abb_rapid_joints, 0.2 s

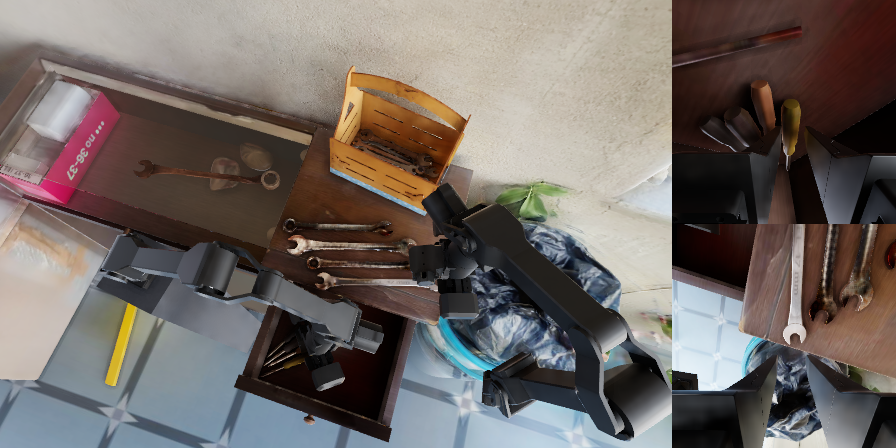R joints -51 84 59 -66 0 -62, 163 -223 92, -2 -1 -100, 95 30 -2, 26. L joints 9 148 97 -53 22 -34, -51 1 -117, -37 22 -90, -75 -64 15, 22. Camera -97 -82 881, 35 11 -93, 31 -95 0
T_ROB_R: MoveAbsJ [-51.5,83.5,58.8,-66.5,-0.3,-61.7], vmax, fine, tool0;
T_ROB_R: g_MoveTo 25.9;
T_ROB_L: MoveAbsJ [9.0,147.9,96.6,-53.1,21.6,-34.1], vmax, fine, tool0;
T_ROB_L: g_MoveTo 21.6;

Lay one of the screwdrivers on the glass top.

T_ROB_R: g_MoveTo 26.2;
T_ROB_L: MoveAbsJ [8.4,148.9,97.2,-53.0,21.7,-35.0], vmax, fine, tool0;
